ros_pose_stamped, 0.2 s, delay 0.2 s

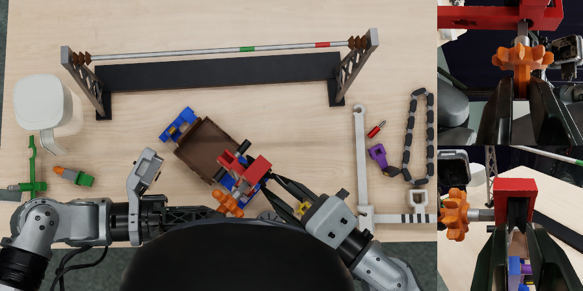R 173 -48 201, 64 73 -23, 75 -66 0, 14. L 133 23 197, 6 -100 -1, 0 -1 100, 13. Camera 109 20 821, 18 0 -98, 2 -100 0
right_pose: {position: {x: 0.1734, y: -0.0480, z: 0.2011}, orientation: {x: -0.713, y: -0.324, z: -0.566, w: 0.258}}
right_gripper: {position: 0.0139}
left_pose: {position: {x: 0.1327, y: 0.0225, z: 0.1966}, orientation: {x: 0.711, y: 0.023, z: 0.020, w: 0.703}}
left_gripper: {position: 0.0130}

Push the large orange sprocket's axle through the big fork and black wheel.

right_pose: {position: {x: 0.1733, y: -0.0481, z: 0.2007}, orientation: {x: -0.713, y: -0.324, z: -0.566, w: 0.258}}
right_gripper: {position: 0.0000}
left_pose: {position: {x: 0.1357, y: 0.0199, z: 0.1993}, orientation: {x: 0.706, y: 0.023, z: 0.025, w: 0.707}}
left_gripper: {position: 0.0000}
